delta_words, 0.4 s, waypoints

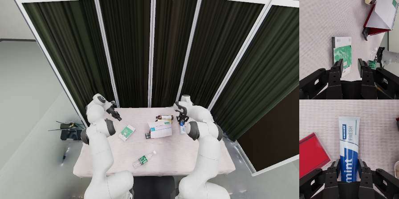R 370 1123 742, 1 94 -35, -100 1 0, 34. L -285 1038 728, 69 59 -42, 50 -81 -31, 30. Camera 1163, 1 72 70, 100 -2 0

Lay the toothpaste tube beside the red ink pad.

R left 10 down 14 away 7 tipnear 2 cw 1 close 34 L up 1 near 1 tipaway 0 close 1
